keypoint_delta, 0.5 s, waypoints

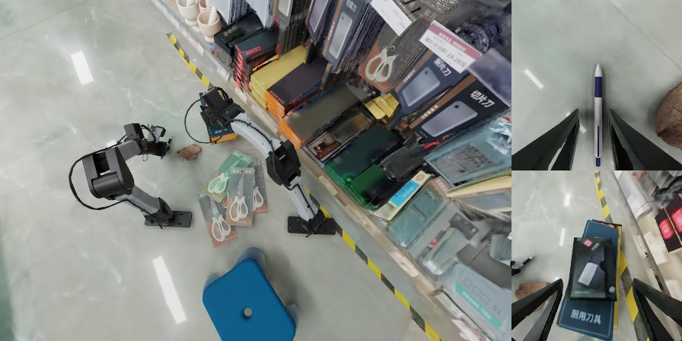R -189 788 570, -33 71 63, 88 -1 47, 97. L -479 945 480, 13 87 47, 97 -1 -25, 41. Camera 964, -2 94 35, 100 3 0

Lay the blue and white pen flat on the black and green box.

R561442439495495503504497505 L505503500495500500504498499
